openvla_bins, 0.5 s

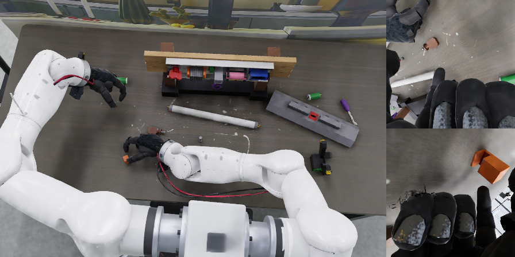R -229 95 1250, -86 50 11, 33 71 -62, 30, tips 0 -136 203, 3 -171 195, 2 -128 109, 15 -127 98, 24 -125 89. L -262 -85 1162, 40 86 32, 22 -43 88, 49, tips -27 129 196, -17 186 192, -18 123 105, -6 123 92, 0 126 80. Camera 1253, 1 -34 -94

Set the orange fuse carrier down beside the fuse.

121 136 132 128 128 128 91 128 128 128 128 128 128 128 128 128 128 128 128 128 128 128 128 128 128 128 128 128 142 128 128 128 128 128 128 128 128 128 128 128 128 128 128 128
